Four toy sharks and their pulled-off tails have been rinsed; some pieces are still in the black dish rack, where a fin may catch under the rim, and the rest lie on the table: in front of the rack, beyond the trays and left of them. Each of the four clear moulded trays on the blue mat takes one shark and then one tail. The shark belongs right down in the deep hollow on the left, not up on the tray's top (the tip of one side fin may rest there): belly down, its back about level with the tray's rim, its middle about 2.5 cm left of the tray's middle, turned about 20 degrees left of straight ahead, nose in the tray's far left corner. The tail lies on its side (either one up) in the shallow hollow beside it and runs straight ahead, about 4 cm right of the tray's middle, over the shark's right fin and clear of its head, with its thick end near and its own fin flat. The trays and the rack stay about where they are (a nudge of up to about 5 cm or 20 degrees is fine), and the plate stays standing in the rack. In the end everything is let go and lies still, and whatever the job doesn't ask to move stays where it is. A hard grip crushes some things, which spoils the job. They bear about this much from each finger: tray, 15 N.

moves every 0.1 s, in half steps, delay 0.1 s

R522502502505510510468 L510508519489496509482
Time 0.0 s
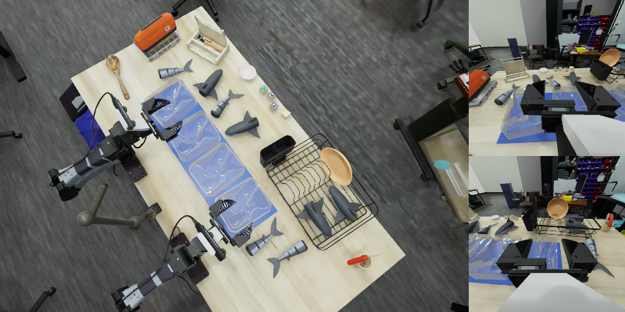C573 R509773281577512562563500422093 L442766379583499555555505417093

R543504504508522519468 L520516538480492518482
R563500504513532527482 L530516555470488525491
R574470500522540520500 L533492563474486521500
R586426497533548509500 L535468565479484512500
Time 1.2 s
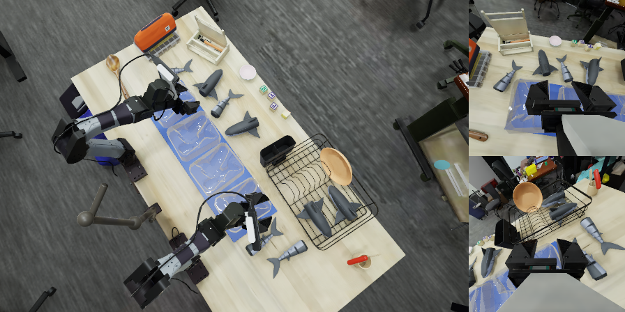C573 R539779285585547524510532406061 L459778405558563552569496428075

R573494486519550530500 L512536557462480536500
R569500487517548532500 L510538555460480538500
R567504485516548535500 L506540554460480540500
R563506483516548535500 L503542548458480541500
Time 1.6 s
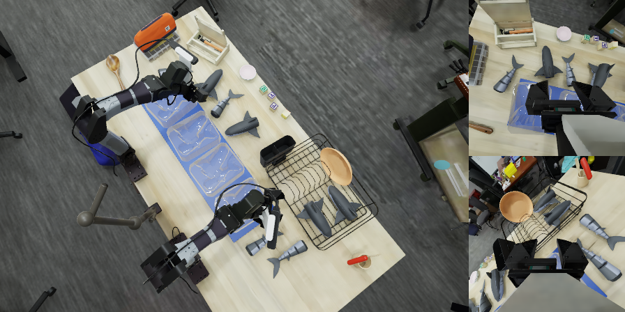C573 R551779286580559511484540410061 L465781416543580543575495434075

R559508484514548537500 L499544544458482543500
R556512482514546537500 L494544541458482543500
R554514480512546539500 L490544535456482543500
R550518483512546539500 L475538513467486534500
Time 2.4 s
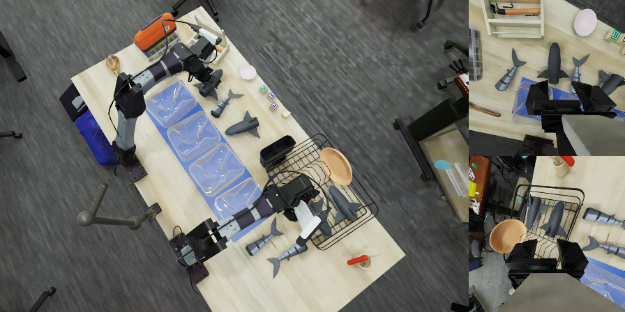C573 R572780287560580494439539431061 L469787426519596523582498443075

R519512488507526529500 L484506500497496508500
R511514487502522524500 L486506501499496506500
R498518484500518522500 L490506503
R494518484500516522500 L492508503
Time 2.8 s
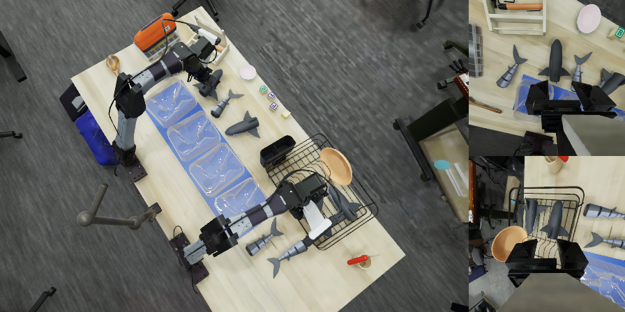C573 R577781287551585492429536439061 L468787426516596523583499444075

R503512486500514520500 L496508500
R507510485500514518500 L500508500
R502512484500514518500 L502504500
R499514486500514518500
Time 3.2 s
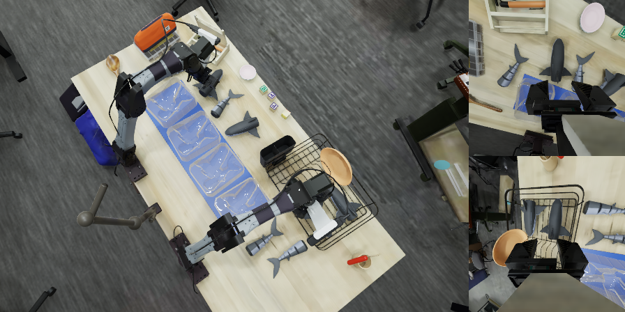C573 R580781287546588491424534444061 L467788426515596522583500445075

R496514484500512516500
R490514485497510514500
R486512483495506513500
R486510485495504509500
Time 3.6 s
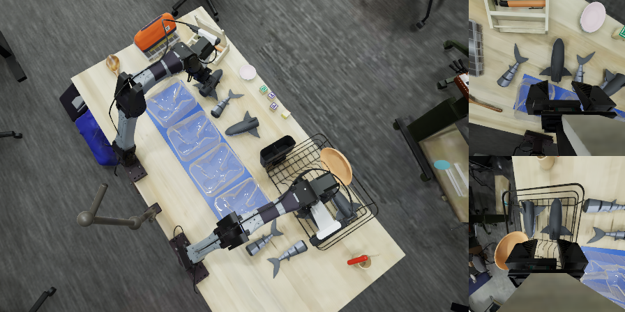C573 R581781287542590490421531448061 L467788426515596522583500445075

R491508487495504507500
R493508487497504506500
R493508487497504506500
R495508488496502504500
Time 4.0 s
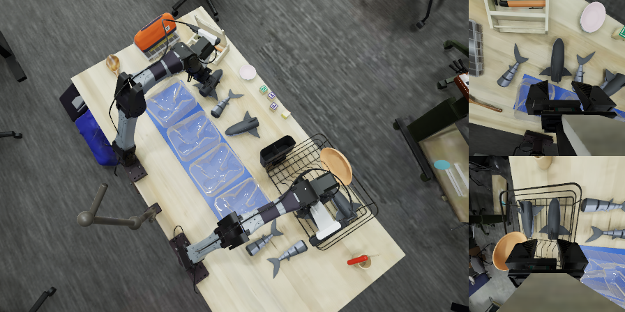C573 R580782287540591490420529448061 L467788426515596522583500445075

R497506492
R499504494
R500502496
hold
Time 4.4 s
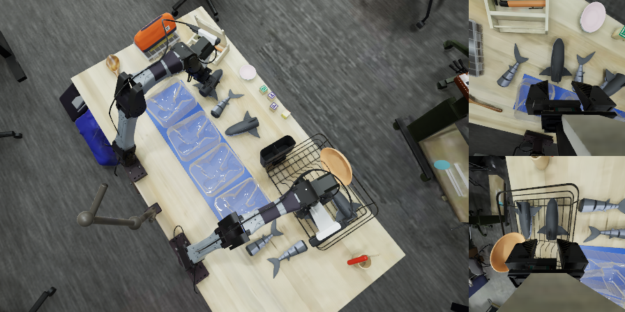C573 R579782286539591489419528448061 L467788426515596522583500445075

hold
R510524495492502501500 L502528504
R519550492484502502500 L503556508
R519566490483502506500 L503584508
R515568492483502508500 L501598508
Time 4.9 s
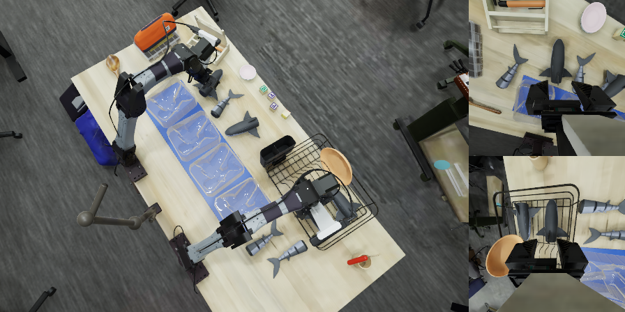C573 R581789285536592484418523448061 L467793426514596522583500445075

R510550497489500507500 L503586510
R506534497491500507500 L505568512
R500524498493500507500 L505538514
R498522496493500507500 L505518512
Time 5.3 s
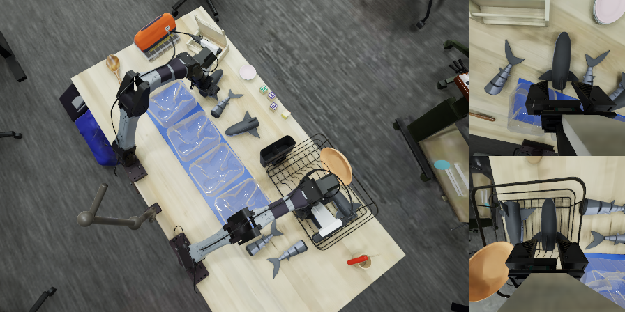C573 R582798285531593480417517447061 L467804426514597521583500445075

R493514495495500507500 L503510510
R496506496494500505500 L496512504
R498498496 L494512501
R498498498 L492514499
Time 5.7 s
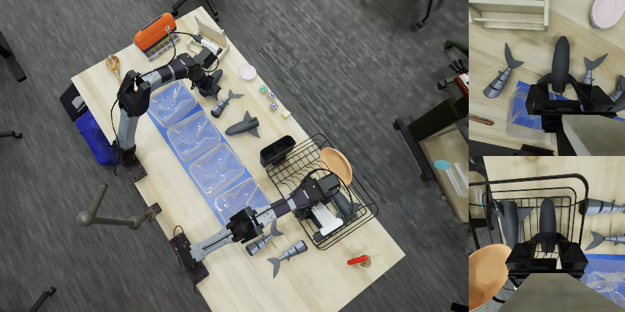C573 R582800285529593479416514447061 L468804428515596523583500445075

R496498496 L492512499498500502484
R496498496 L496508498498502500484
L498502500498502500460
L500502498498502500460
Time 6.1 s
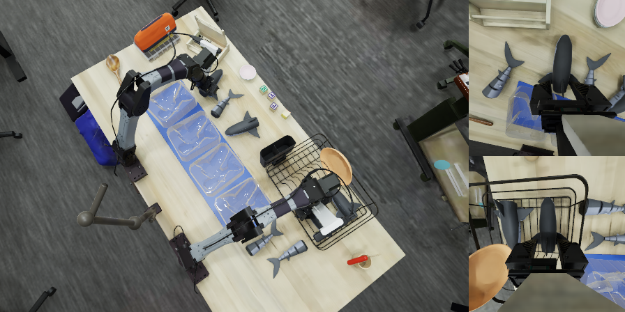C573 R582800284529593478416513447061 L467806428515596522584500445046

R498498500500500498460 L500502498498502500460
R498498500500500500460 L500502498498502500460
R500498502500500498460 L500472498498500500460
R500500502500500500460 L500442496
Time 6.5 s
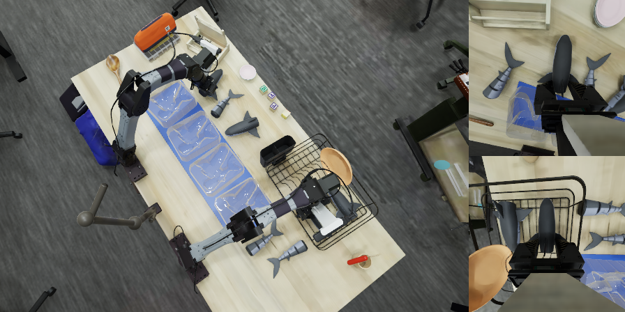C573 R582800284528593477416512447048 L467806428515596522583500445046

R500500500500500500460 L500436496
R508496501502500496490 L502412500
R513492507503500492490 L502398500
R517488512505500489490 L500382498
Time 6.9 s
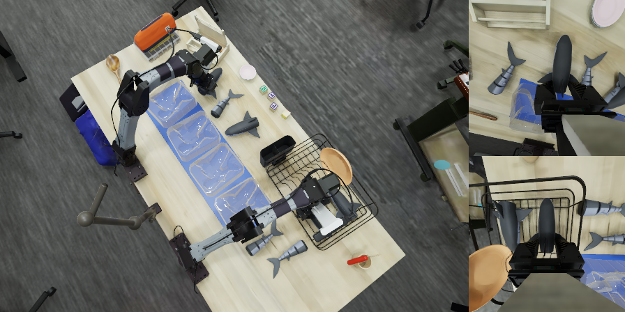C573 R581800284528593477416512447048 L467798427513597520583500445046

R519488512505500489490 L500402500
R523478512507500485490 L476414486
R528468513508500481490 L451422475498498498490
R532458517508500477490 L437410470
